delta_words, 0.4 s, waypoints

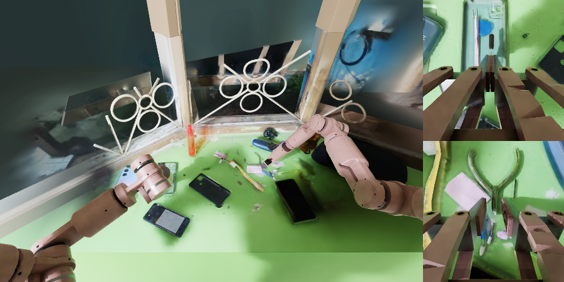R 243 672 613, -26 91 31, 77 0 63, 22. L -182 658 503, -3 87 49, 100 0 5, 1. Base. Camera 699, 0 66 75, 100 0 0

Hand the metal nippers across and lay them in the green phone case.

R left 4 down 9 away 7 tipaway 0 open 2 L left 1 down 13 away 7 close 1 B500500500
